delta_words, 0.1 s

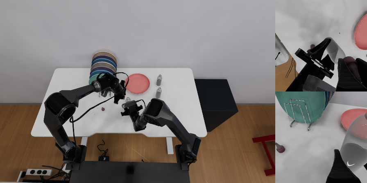R -66 915 461, -33 45 83, 93 0 37, 38. L -96 803 463, 19 97 15, 27 -20 94, 21. Camera 1011, -1 85 53, 100 1 0

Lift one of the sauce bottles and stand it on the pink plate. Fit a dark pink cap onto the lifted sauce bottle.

R left 7 up 5 near 7 ccw 2 close 38 L right 6 up 5 near 10 cw 1 tipright 1 close 21
